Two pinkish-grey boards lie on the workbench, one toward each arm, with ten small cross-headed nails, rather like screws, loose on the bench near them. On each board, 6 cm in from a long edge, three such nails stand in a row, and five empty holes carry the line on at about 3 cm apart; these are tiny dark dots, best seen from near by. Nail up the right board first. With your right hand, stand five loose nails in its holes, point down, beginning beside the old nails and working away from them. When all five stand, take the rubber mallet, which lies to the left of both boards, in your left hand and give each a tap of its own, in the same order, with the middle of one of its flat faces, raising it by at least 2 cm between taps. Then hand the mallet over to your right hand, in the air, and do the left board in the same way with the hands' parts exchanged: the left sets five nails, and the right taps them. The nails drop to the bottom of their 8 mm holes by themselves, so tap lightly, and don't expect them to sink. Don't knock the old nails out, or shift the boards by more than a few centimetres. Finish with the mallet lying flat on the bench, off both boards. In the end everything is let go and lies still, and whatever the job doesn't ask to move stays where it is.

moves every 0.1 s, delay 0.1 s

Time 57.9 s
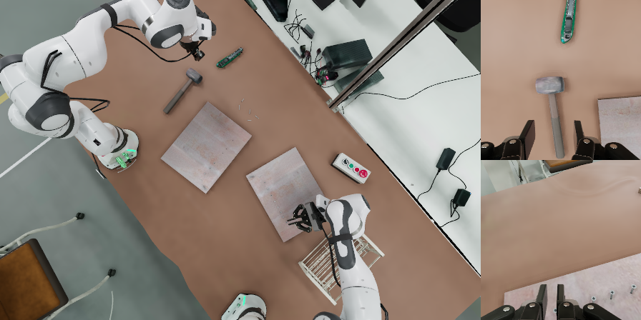C584 R553817211425562478490521597014e567708133 L444774391492599509572512432044e357676316

R491477503489533493529 L482558498505495503500
R491478502489533495529 L483559499505495503500
R491477503489534498526 L484560500505495502500
R491477504489534500516 L484560500505495502500
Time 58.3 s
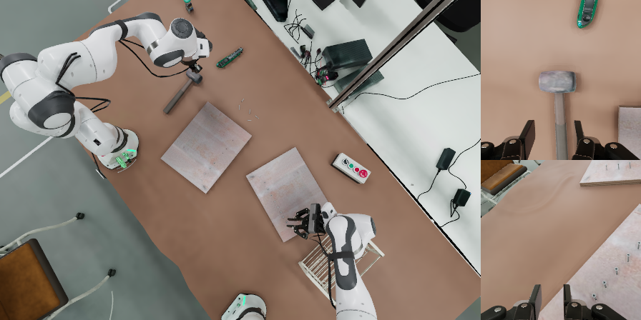C584 R550807212424565505538538584040e555692124 L436800390486598514577519439044e360677320

R491477503489533504507 L484559500505496502500
R492478503489533506500 L485558499505496503500
R493478504489533509500 L490550500504497502500
R493478503489533511500 L493542501503498501500
